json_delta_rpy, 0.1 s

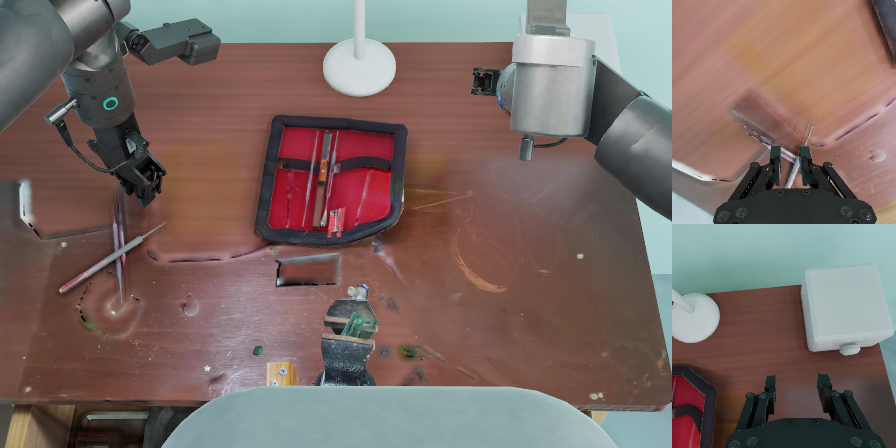R 630 -140 132, 67 -4 -74, -7 -100 -1, 39. L 545 255 57, -2 0 -100, -62 -78 1, 17. Camera -1 4 857, 53 4 -84, 3 -100 -3

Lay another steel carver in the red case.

{"right": {"position": {"x": 0.1, "y": -0.4, "z": 0.1}, "grip": 0.56}, "left": {"position": {"x": -12.8, "y": 9.6, "z": -3.4}, "rotation": {"roll": 0.3, "pitch": 1.5, "yaw": -3.6}}}
